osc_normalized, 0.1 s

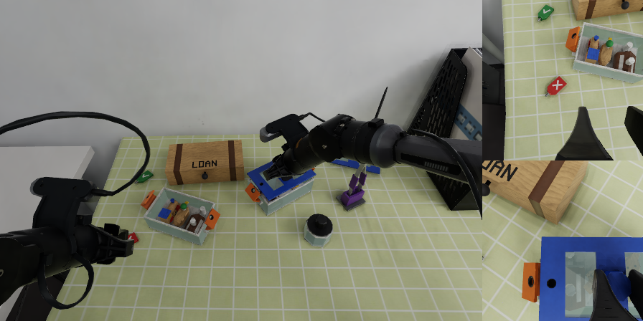R 422 -37 88, 44 26 -86, 52 -86 0, 24. L 222 270 162, 56 -7 -82, -12 -99 0, 36. Camera 13 42 567, 67 2 -74, 0 -100 -3

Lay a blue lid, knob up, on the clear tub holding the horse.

[0.003, -0.001, -0.005, 0.000, 0.000, 0.000, 0.77, 0.000, 0.000, 0.000, 0.000, 0.000, 0.000, 0.24]
